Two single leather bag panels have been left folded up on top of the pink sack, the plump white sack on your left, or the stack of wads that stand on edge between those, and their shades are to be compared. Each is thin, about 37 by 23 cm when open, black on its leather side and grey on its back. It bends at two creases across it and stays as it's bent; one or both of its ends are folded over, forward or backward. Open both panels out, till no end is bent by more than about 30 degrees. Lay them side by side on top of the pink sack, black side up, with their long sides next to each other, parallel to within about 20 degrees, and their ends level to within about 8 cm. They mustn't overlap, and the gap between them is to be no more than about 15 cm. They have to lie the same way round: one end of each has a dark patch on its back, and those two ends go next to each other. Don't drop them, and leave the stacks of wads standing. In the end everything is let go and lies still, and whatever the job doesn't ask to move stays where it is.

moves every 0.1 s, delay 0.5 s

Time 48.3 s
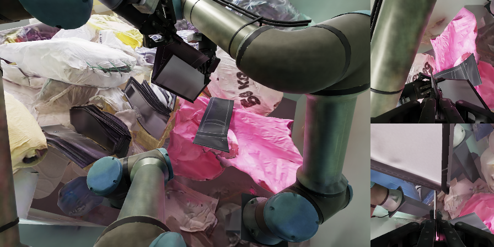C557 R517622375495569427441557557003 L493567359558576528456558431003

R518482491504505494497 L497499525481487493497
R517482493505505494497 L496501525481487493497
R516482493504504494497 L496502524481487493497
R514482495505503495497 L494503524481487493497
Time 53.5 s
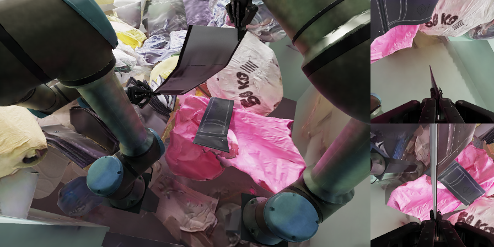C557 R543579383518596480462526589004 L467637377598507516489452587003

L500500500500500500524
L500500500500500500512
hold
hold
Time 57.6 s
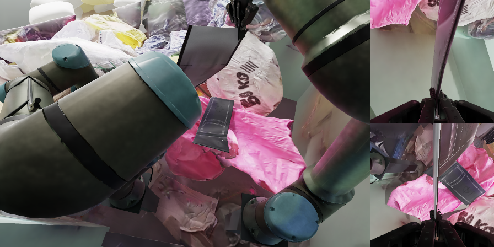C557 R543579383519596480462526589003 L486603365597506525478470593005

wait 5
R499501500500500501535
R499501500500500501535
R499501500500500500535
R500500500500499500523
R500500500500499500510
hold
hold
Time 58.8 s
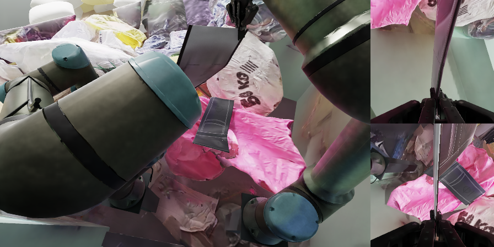C557 R543579383518596480462526589010 L486603365597506525478470593004

hold
hold
hold
hold
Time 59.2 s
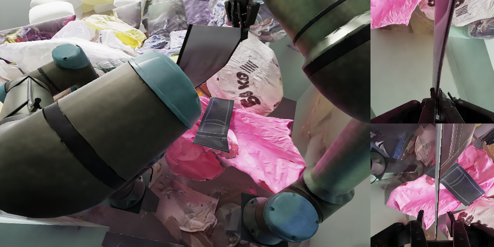C557 R543579383518596480461526589039 L486603365597506525478470593003

hold
R499499500
R499497501
R498490502
R497485504
R495477506
R493473507
R493471507 L501501502501502501497
R494474506 L502502504502504502497
R495481504 L504506511507510505497
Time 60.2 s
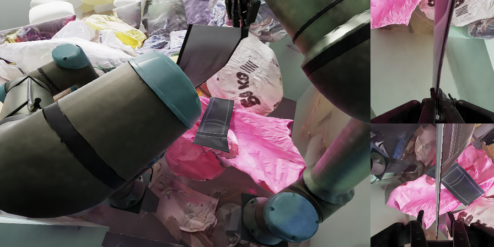C557 R543577384518596480461525589039 L486603365597506525478470593003

R496487503 L507509517510514507497
R498495501 L515516527515519509497
R499498501 L522520534518522510497
L533525538520524509497
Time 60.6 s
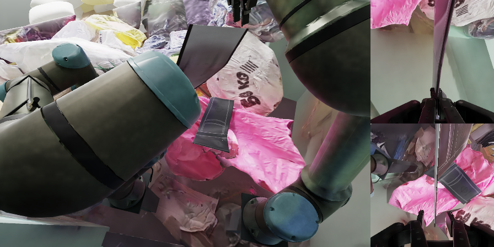C557 R541568385518596480461525589039 L486603365597506525478470593003

L539527538520523507497
L546530534518521505497
L548531532517520504497
L551531526516518503497
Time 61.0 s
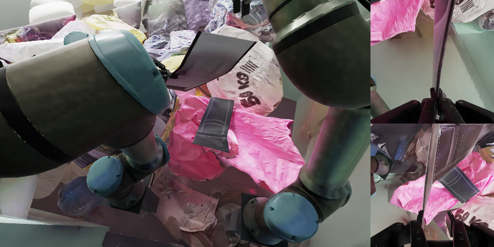C557 R540562387518596480461525589039 L490608372599513507500455589003

L553531522515517502497
L555530517514516501497
L556530515514516500497
L557531510513515499497
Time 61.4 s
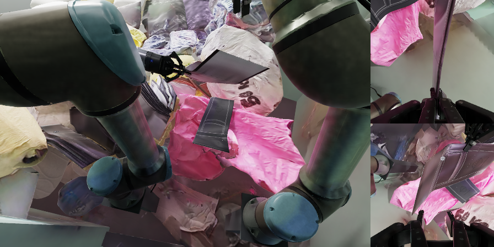C557 R540562387518596480461525589039 L504618386596524483528436572003

L557531506513514499497
L557531501512513498497
L558530499511513498497
L558530495511513497497
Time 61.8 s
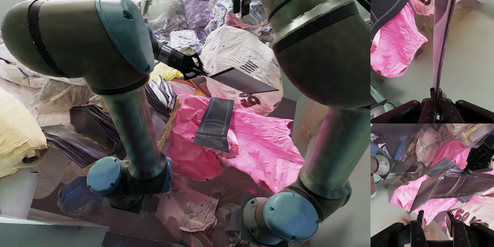C557 R540562387518596480461526589039 L524629394590531468544426551003

L558530493511513497497
L556531488510512497497
L556530486509511497497
L555530482509511497497
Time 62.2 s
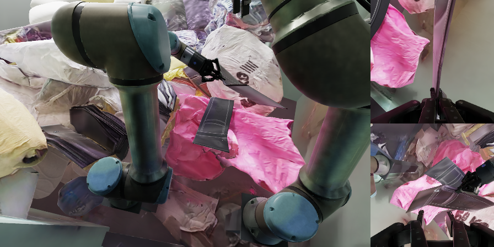C557 R540562387518596480461526589039 L545640397583536458550418529003

L555530480509511496497
L552530478509511496497
L550530476508511496497
L541531479507509496497
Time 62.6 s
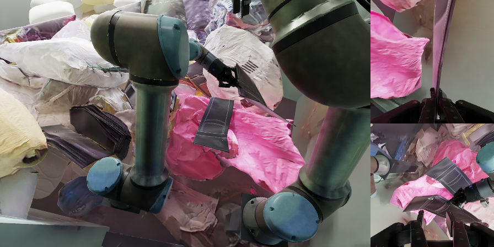C557 R540562387518596480461526589039 L566651394577539450550414510003

L532532481505507497497
L518533489503504497497
L510532493502502497497
L500532499500501495497
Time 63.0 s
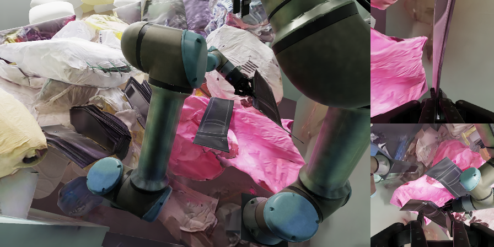C557 R540562387518596480461526589039 L586662387572542444546412493003

L496530499499501494497
L493527502498501492497
L493523503499501490497
L493518503499501491497
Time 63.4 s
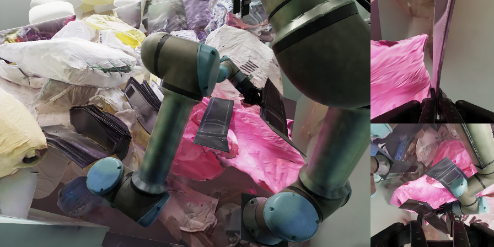C557 R540562387518596480461526589039 L596672381568543441542411485003

L494513503500501493497
L497507503500500496497
L498504502
L499502501
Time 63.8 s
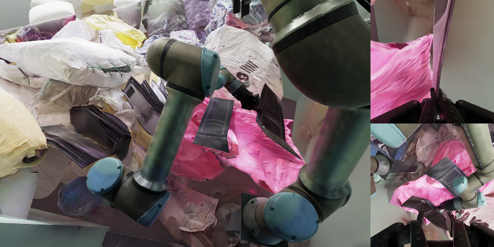C557 R540562387518596480461526589039 L596684381571536440534407485003

hold
hold
hold
hold
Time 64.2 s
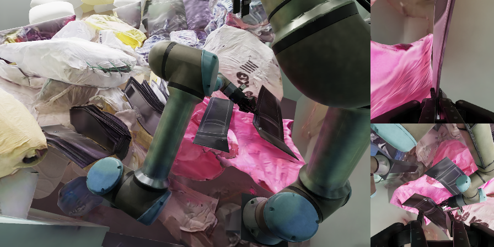C557 R540562387518596480461526589039 L594688381573530439526405485003

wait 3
L500500500500500500537
L500500500500500500537
L500500500500500500536
L500500500500500500524
L500500500500500500512
hold
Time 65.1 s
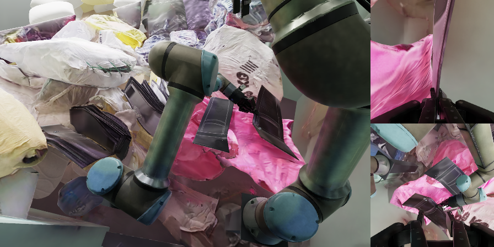C557 R540562387518596480461526589039 L594688381573530439526405485003

hold
hold
hold
hold
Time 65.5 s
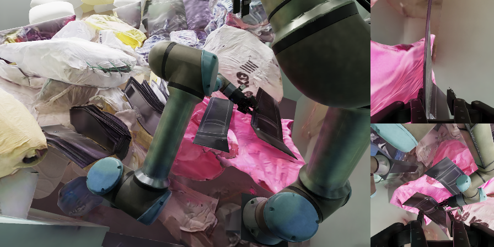C557 R540562387518596480461526589039 L594688381573530439526405485039

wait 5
L500501500
L499502501501500501500
L499504502502500503500
L498505502503499504500
L498505503505499505500
L498505503505499505500
L496504505505500506500
L495503506505500505500
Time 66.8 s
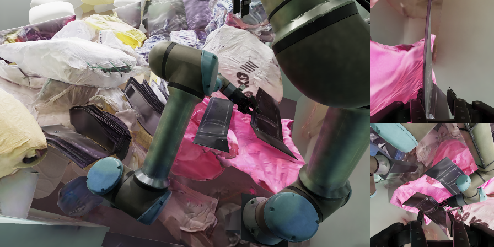C557 R540562387518596480461526589039 L593689382573530439527405484040

L489499511504500504500
L484495515502499502500
L479485519
L479478520
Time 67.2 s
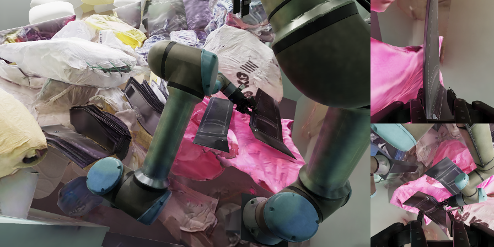C557 R540562387518596480461526589039 L592692383572538442533408480040

L480462519
L483450518
L488436514
L491432511
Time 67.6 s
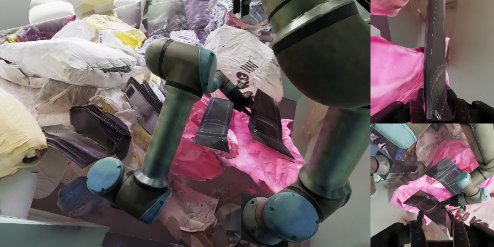C557 R540562387518596480461526589039 L589692386570543443537410477040

L496431505
L498433503
L500452500
L500469500
